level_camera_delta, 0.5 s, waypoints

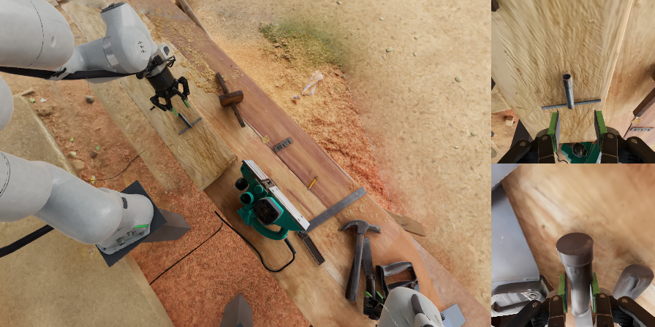R 417 859 -195, 2 97 26, -100 0 9, 29. L -235 752 440, 27 92 -28, 77 -3 64, 45. Camera 878, 0 96 29, 100 0 0

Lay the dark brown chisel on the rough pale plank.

R493456474500507500471 L564442426498499504501
